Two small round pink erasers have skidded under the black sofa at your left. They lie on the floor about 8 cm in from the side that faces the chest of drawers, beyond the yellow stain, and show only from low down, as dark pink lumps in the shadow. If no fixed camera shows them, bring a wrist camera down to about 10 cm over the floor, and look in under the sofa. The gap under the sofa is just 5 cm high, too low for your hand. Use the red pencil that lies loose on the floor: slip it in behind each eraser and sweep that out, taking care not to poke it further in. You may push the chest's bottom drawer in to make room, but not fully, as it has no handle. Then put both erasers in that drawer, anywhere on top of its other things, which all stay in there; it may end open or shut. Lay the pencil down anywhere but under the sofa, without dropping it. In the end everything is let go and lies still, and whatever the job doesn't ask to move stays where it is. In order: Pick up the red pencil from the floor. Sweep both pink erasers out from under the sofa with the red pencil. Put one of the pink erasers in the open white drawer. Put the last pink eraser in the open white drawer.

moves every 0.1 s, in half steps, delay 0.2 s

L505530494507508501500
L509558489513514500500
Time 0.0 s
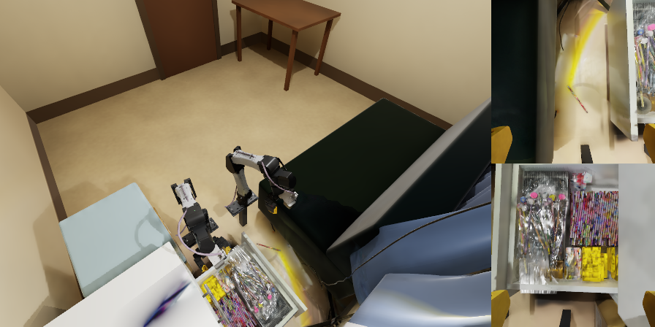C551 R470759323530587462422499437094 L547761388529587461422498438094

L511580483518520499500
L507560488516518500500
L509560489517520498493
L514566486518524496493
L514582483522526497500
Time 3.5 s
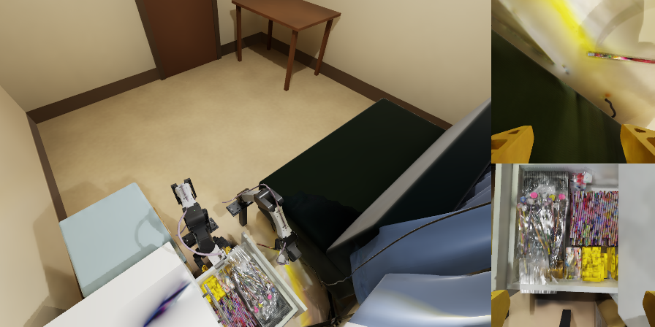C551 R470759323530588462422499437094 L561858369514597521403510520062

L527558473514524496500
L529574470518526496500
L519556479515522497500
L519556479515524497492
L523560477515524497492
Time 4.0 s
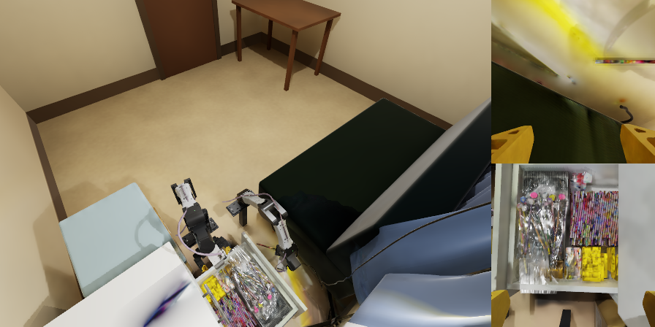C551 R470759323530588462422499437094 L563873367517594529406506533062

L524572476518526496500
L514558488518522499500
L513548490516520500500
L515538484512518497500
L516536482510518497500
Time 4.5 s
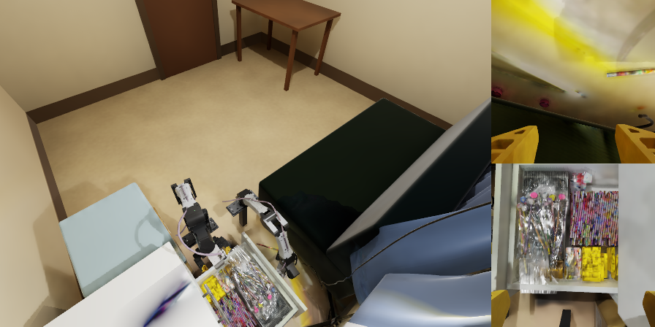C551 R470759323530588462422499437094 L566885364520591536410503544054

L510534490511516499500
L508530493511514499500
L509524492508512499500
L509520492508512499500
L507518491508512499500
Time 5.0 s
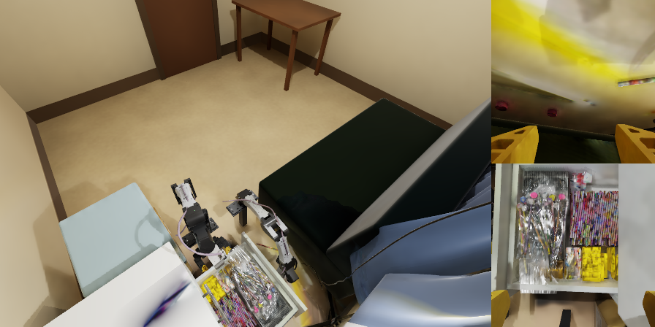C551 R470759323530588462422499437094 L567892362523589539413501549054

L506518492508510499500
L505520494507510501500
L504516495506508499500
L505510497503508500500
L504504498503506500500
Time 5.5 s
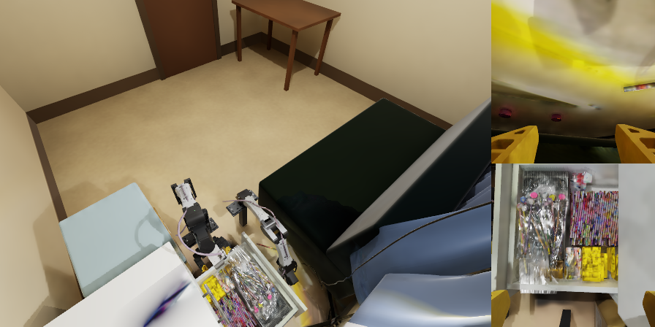C551 R470759323530588462422499437094 L568895361524588541415499552054

L504502495503506500500
L504502495503506500500
L504502495503506500500
L501502498
hold
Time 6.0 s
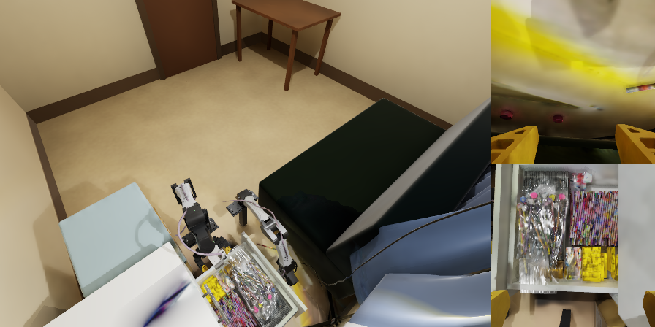C551 R470759323530588462422499437094 L569895360525588541416499553054

hold
hold
hold
hold
hold
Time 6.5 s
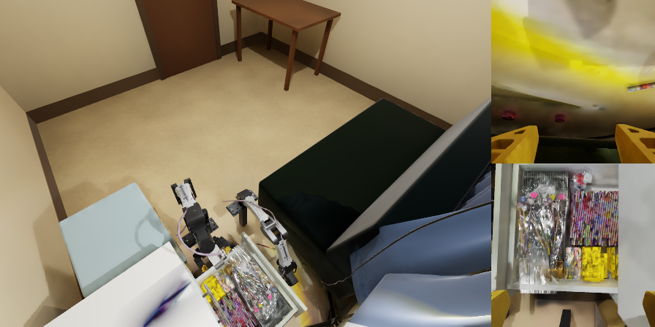C551 R470759323530588462422499437094 L568895360526587541416499555054

L497502508497484498495
L492506514494468498495
L489508520491456495500
L485512519488448496500
L484512523485442496500
L485512526485438496500
L485512529487436497500
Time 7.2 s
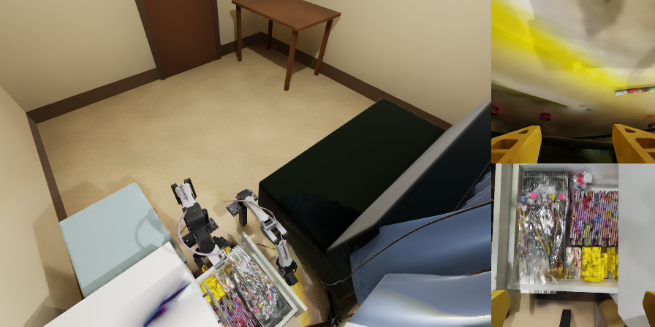C551 R470759323530588462422499437094 L566896363520588544408502539050

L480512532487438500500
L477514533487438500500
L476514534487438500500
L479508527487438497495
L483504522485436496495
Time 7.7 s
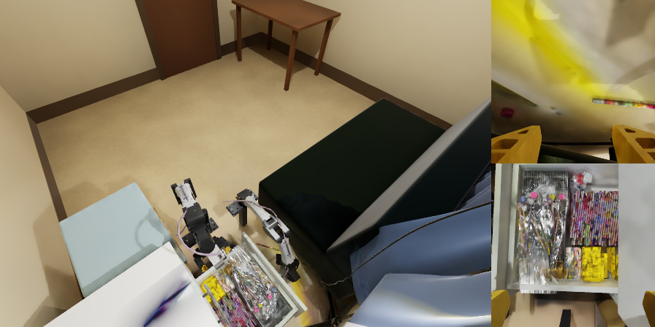C551 R470759323530588462422499437094 L563898369507590544400505507050

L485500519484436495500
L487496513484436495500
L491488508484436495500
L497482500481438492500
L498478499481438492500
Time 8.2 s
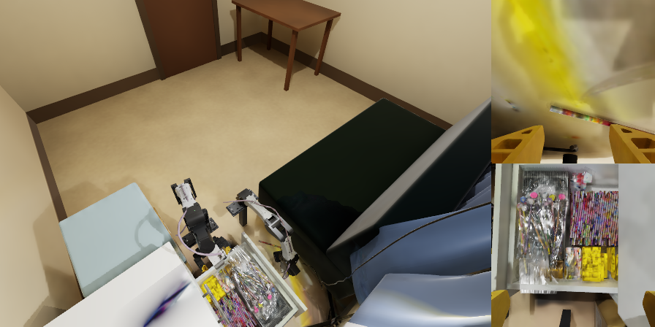C551 R470759323530588462422499437094 L559903377495591542404507474046

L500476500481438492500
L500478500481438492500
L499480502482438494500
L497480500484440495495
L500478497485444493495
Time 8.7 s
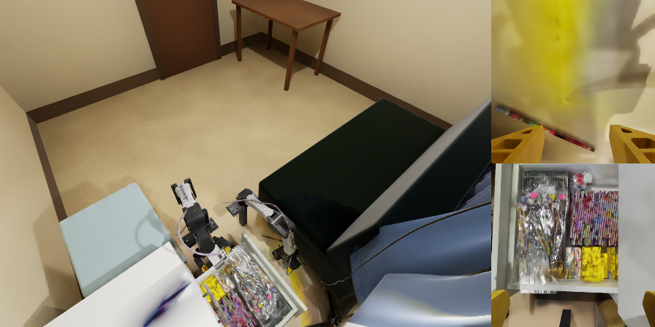C551 R470759323530588462422499437094 L556904381486594532418508444046

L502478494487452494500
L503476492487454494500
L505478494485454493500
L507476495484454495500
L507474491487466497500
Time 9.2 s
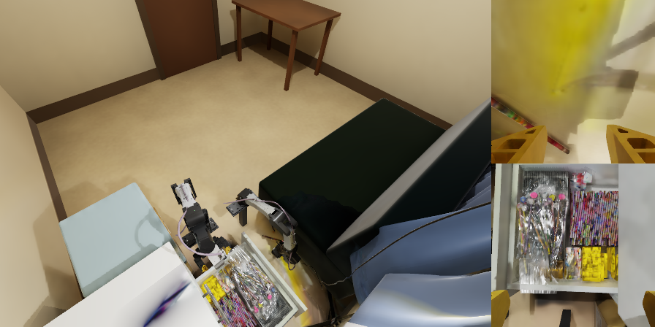C551 R470759323530588462422499437094 L553905384482595525435507424041

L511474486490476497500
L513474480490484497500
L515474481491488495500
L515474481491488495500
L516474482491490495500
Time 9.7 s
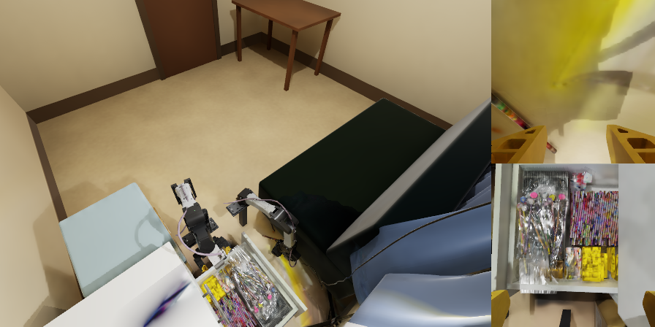C551 R470759323530588462422499437094 L552905385479595522443506418041

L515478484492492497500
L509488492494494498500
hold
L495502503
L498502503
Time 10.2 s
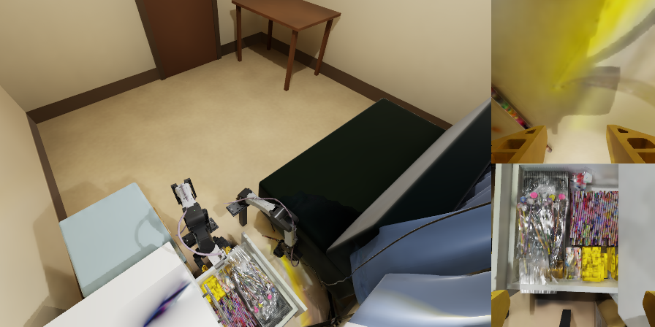C551 R470759323530588462422499437094 L554902383480597517447504415041

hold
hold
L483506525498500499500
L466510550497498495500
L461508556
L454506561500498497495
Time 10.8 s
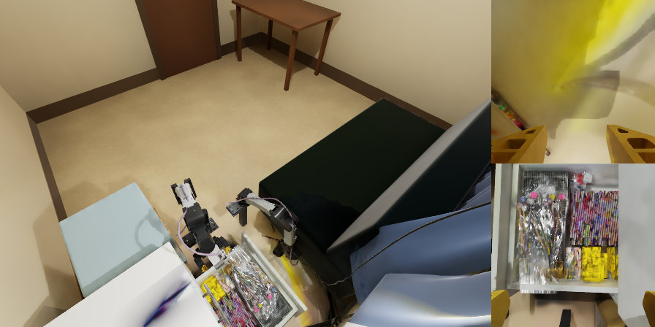C551 R470759323530588462422499437094 L552903385483597514449503414041

L460508557495500493495
L465504551
L461506559500500497500
L464508556497502495500
L464506556498502496500
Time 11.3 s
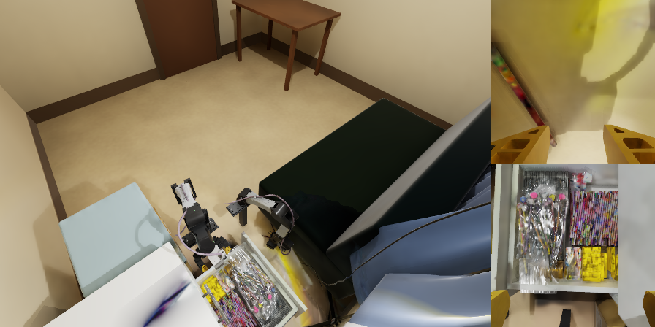C551 R470759323530588462422499437094 L543905397485598510452502412037

L468512546500504497500
L478520534500506497500
L479524529501506498500
L470528535505506504500
L466526534508506506500
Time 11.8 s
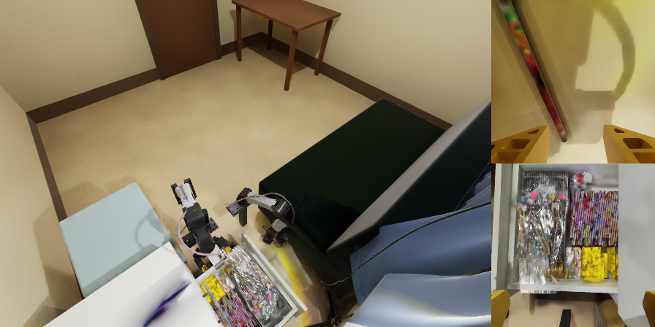C551 R470759323530588462422499437094 L541907403492600505455500411037

L464528533507506508500
L473528525506506505500
L477530523506506505500
L475532521508506506500
L477532523506506505500
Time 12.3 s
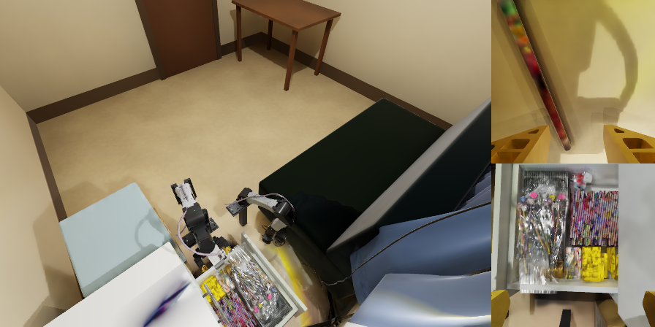C551 R470759323530588462422499437094 L538910405491599505455500411037

L485528516505506504500
L488522516505506504500
L489518514505506504500
L487516513505506504500
L483516515505506504500
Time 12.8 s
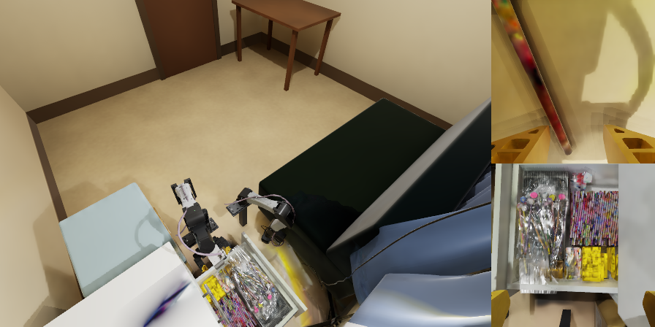C551 R470759323530588462422499437094 L537912406490599505455500411037

L483516515505506504500
L487512513505506504500
L495506506
L503502502
hold
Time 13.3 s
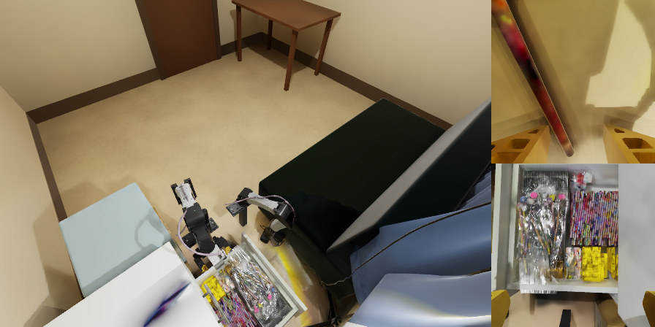C551 R470759323530588462422499437094 L535913408488599507453500412037

hold
hold
hold
hold
L497506500
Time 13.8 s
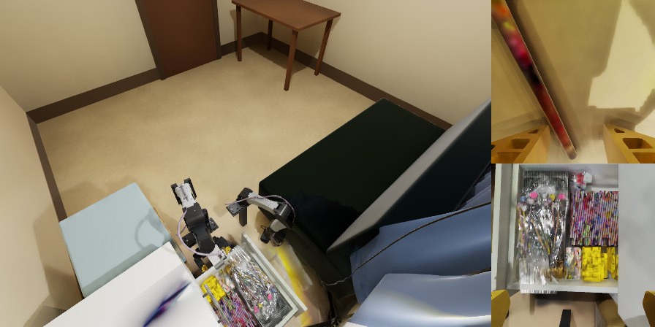C551 R470759323530588462422499437094 L536914408489599508452501412037

L497512500
L496512502500498500463
L496510502500498500463
L497510508503500500486
L497510508503500500495
L497510508503500500495
L497510508503500500495
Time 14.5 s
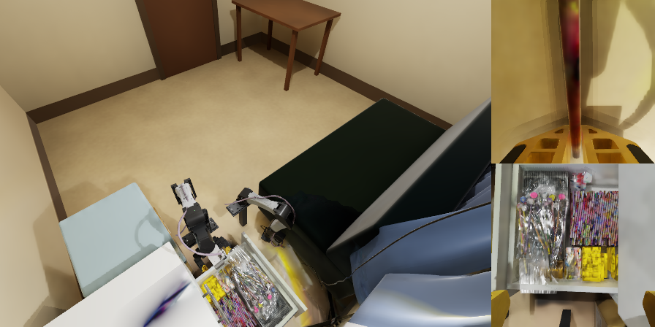C551 R470759323530588462422499437094 L536914407488599506452500412006

L497510508
L497510508
L497510508
L497510508
L497510508
L497510508
L497510508
L497510508
L502488494502516501495
L508466481500530500495
L517466472498544499495
L532470459494552495495
L538478456494554495495
L536484457495556496495
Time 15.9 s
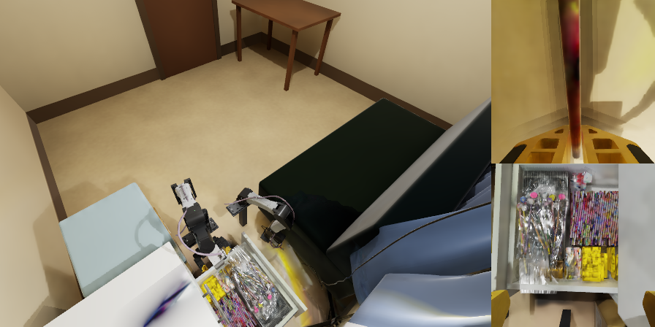C551 R470759323530588462422499437094 L536911406488599509438500421006

L541484451494556495495
L542484449494558495495
L540486453494556495495
L538486456494554495495
L531486464494542495495
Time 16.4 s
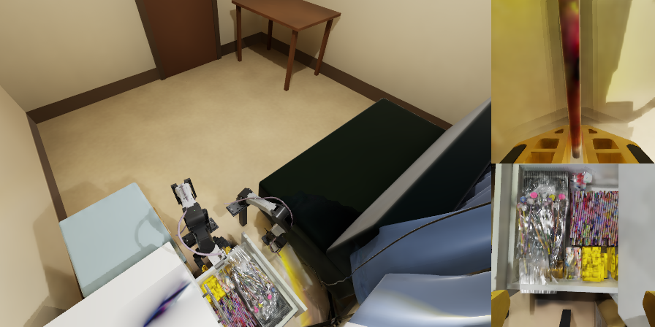C551 R470759323530588462422499437094 L540912401490599512415498447006

L525492471495530496495
L521496473497520498495
L520502475497514498495
L512506479498512499495
L503510487500510500495
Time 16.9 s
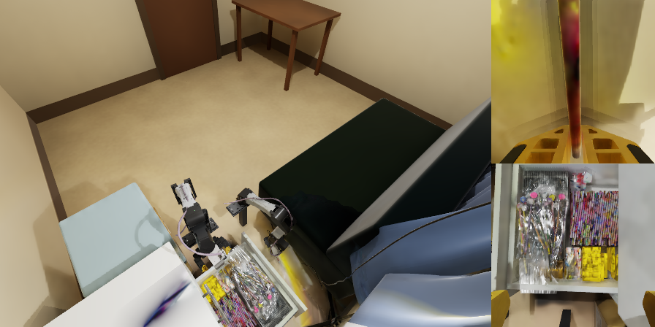C551 R470759323530588462422499437094 L545912396495599511407499463006

L495508496502508501495
L493504499500506503495
L494500498
L495500496
L495500496
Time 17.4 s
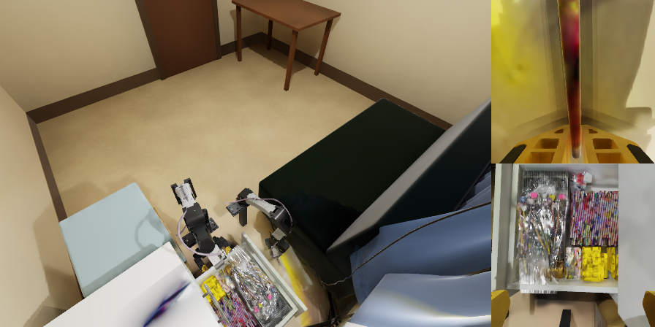C551 R470759323530588462422499437094 L546913395496599511406500467006

L495500496
L495500496
L495500496
L498500496
hold
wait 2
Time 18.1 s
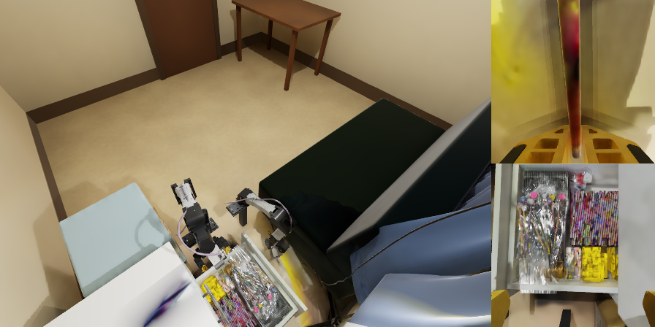C551 R470759323530588462422499437094 L546913395496599512405500468006

hold
L499500502500500500521
L499500502500500500521
L499500502500500500515
hold
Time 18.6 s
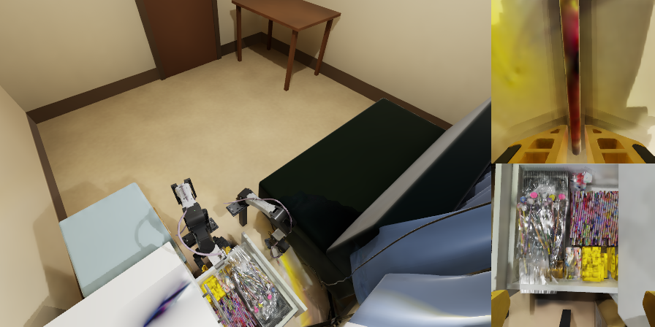C551 R470759323530588462422499437094 L546913395496599512405500468025

hold
hold
L508476471504500501507
L519452441506500502507
L538454410504498498500
L565462386499494489500
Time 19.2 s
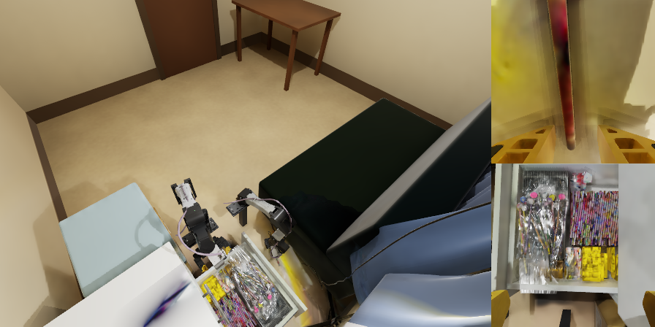C551 R470759323530588462422499437094 L542912395490598518405495470032

L573472382497492488500
L561480390500492490500
L548492408503492492500
L530504430508492496500
L522506453507492498500
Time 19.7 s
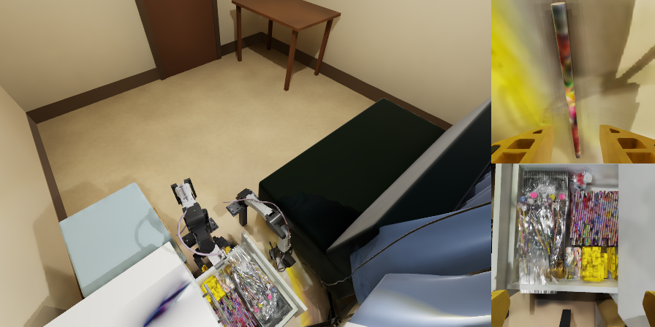C551 R470759323530588462422499437094 L553907373491598520404497471032

L520518468504492495500
L520524478502492494500
L514528486504494495500
L509524489504494495500
L509516492502496494500
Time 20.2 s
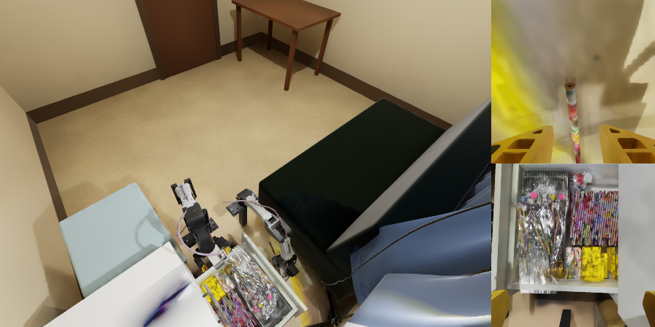C551 R470759323530588462422499437094 L555911366490597523405497470032

L508508496502496494500
L506506502502496497500
L503508505502496497500
L501512508502496497500
L498512509502496497500
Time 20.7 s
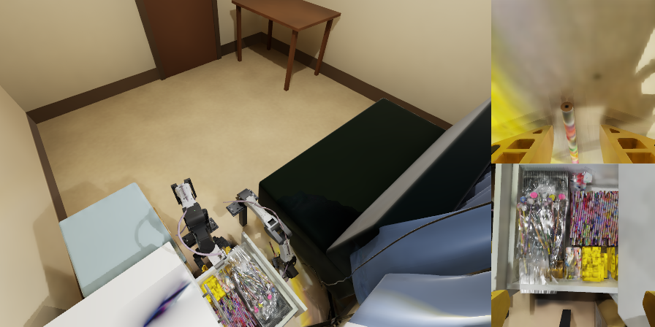C551 R470759323530588462422499437094 L554913366490597524405497470032

L498512509502496497500
L497510510502496497500
L496510512502496497500
L496510512504494498500
L496510512504494498500
L499510512502494497500
L497510510502494497500
L496510512
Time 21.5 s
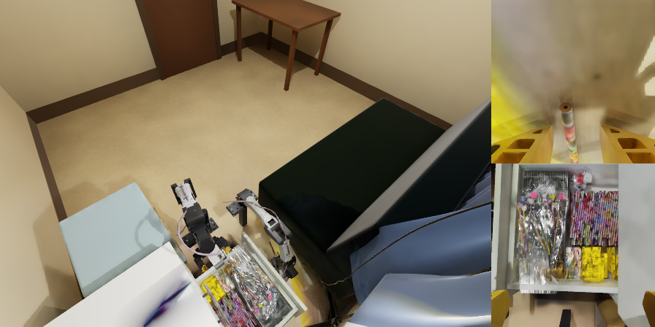C551 R470759323530588462422499437094 L554913366490597524405498470032

L496510512
L496510512
L496510512
L496510512
L494510511502500501468
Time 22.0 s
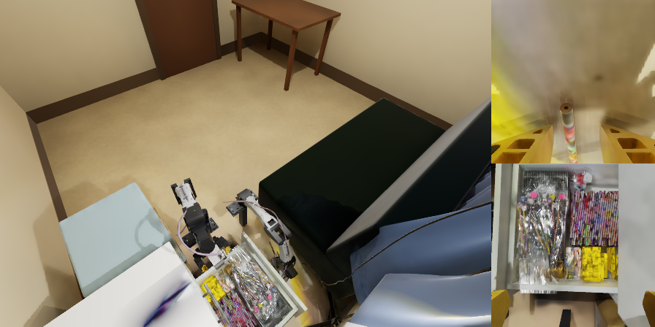C551 R470759323530588462422499437094 L554914366491597524405499469032

L494510511502500501468
L493510512503500502489
L493510512503498502495
L493508509502498501495
L493508509502500504495
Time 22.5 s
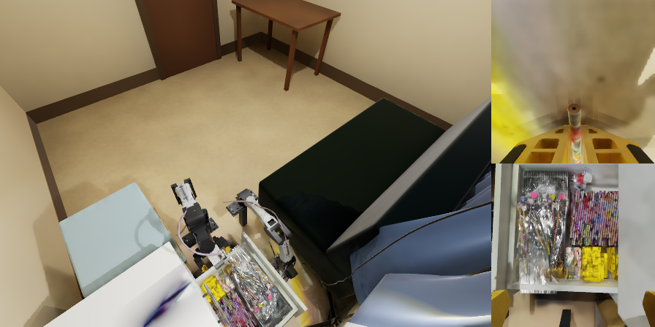C551 R470759323530588462422499437094 L555914366492597524405500469006

L491508511
L493508509
L494508511
L494508511
L494508511
L494508511
L494508511
L494508511
L502480504501510498495
L511452496502520494495
L519444489502532491495
L540438473498540486495
L556440452493548479495
L565442444490554477495
L565446447492556478495
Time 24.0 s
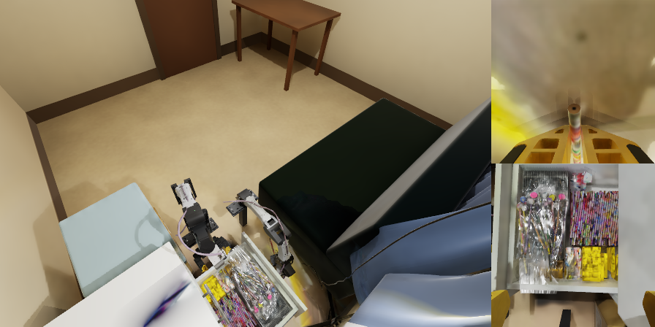C551 R470759323530588462422499437094 L554912369496596529401501483006

L563450453495556478495
L562450454495556478495
L560448453495556478495
L561446452493558479495
L562446450493558479495
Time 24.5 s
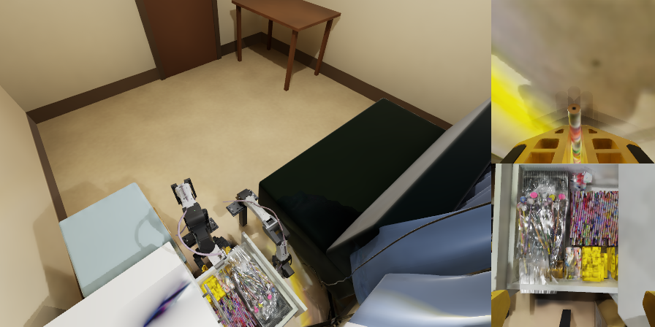C551 R470759323530588462422499437094 L560913366514596523402511514006

L560446450493558479495
L558446452492556481495
L557446453492556481495
L558448452491556483495
L560448453491556483495
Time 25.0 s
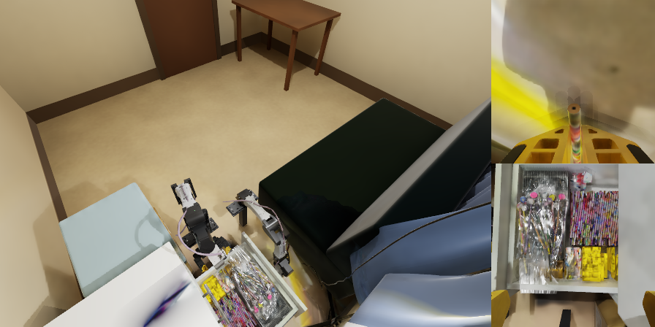C551 R470759323530588462422499437094 L566913362529595511413521544006

L560448456490556484495
L565456472491542488495
L568464485493532492495
L558464482492520494495
L551472490492514497495
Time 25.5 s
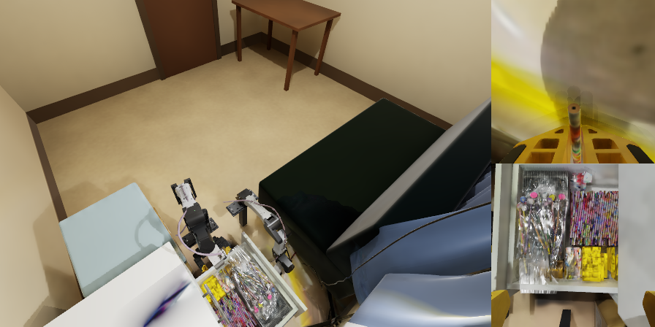C551 R470759323530588462422499437094 L573912361537593498430529565006

L545478492494510498495
L544482496494508498495
L542486495494506498495
L535486492494506498495
L530492488494504498495
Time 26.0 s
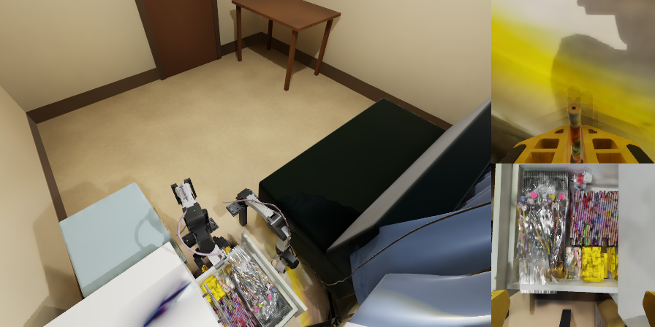C551 R470759323530588462422499437094 L579912364537593496432530567006

L530494485494504498495
L531494486494504498495
L533496488494504498495
L530502491494502498495
L525500491
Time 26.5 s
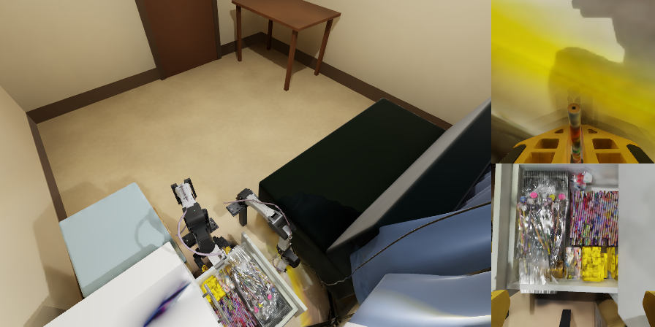C551 R470759323530588462422499437094 L581913365538593495433531568006

L519500495
L514500496
L514500496
L514502496
L514500496
L514500496
L514500496
L520488491492490504495
L525476484486478504495
L523476487485466503495
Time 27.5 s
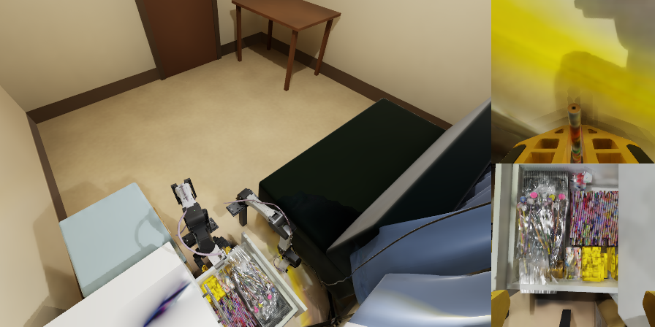C551 R470759323530588462422499437094 L582913364538592494433532567006

L519474489486456502495
L509474495487450500495
L508472493487446497495
L506472492487444497495
L503474492490446497495
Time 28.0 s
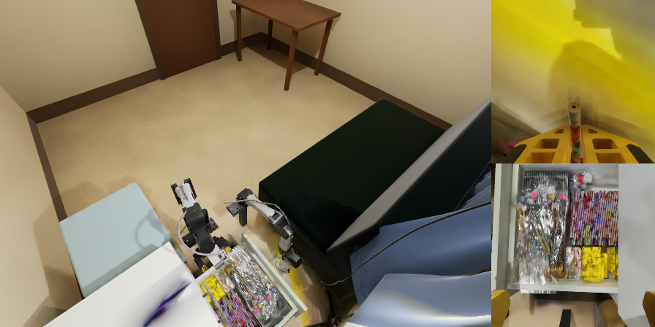C551 R470759323530588462422499437094 L582913367538593501420532550006

L505476491490446497495
L506476489491446495495
L508478486489446494495
L514478483491446493495
L518478484492448491495
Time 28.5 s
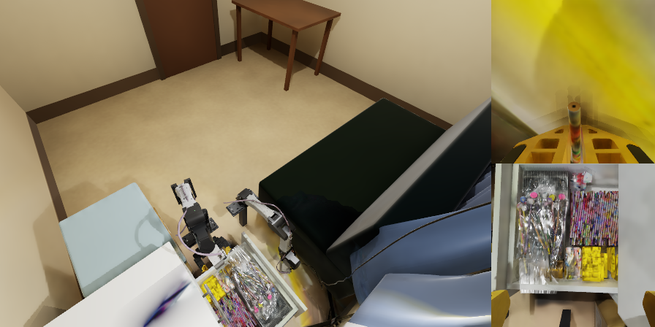C551 R470759323530588462422499437094 L578913371533594512407530522006

L520480485493448489495
L521480486493450489495
L521480483493450489495
L512478479491458488495
L505474471491464488495
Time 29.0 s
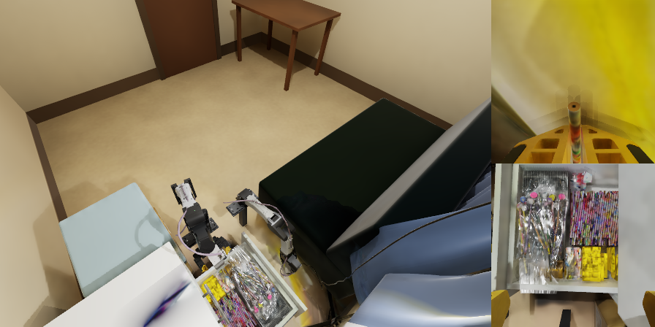C551 R470759323530588462422499437094 L576913372528594522405530493006

L490470464491476488495
L482468455491484488495
L468468457493490489495
L454468458493494492495
L456466455491494493495
